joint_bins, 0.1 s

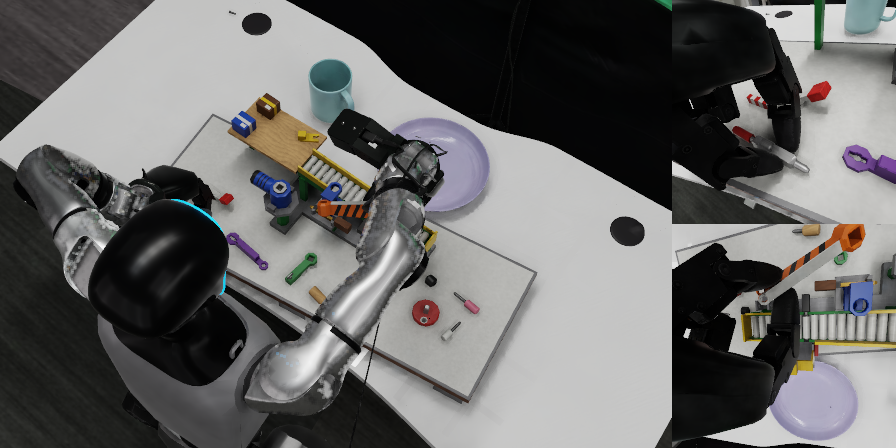R joints -105 -25 128 42 73 21 30, 343 -34 203, -61 30 -73, 79 31 -53, 7, tips -8 78 128, -6 95 126, -48 45 62. L joints -46 74 -105 -2 -31 8 42, 233 230 47, -9 -23 -97, -99 12 6, 8, tips 6 -82 128, 9 -93 127, -40 -46 63. Camera -286 -384 1383, 42 27 -86, 55 -84 0

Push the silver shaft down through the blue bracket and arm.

128 128 128 128 128 128 128 0 128 128 128 128 128 128 128 128 128 124 136 129 118 128 131 125 0 128 128 128 128 128 128 128 128 128
